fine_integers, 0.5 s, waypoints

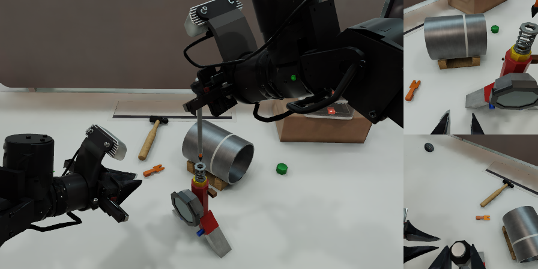R 368 1 359, 64 58 -50, 67 -74 1, 18. L 357 126 171, 63 -65 -42, -71 -70 0, 18. Camera -43 1 606, 77 0 -63, 0 -100 0
36816,52,35922,-22898,-8923,-13219,1751,35735,12591,17084,21672,-9084,13772,1800

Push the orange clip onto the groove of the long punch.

36430,351,34703,-22854,-8949,-13334,0,35735,12597,17077,21674,-9083,13770,1772
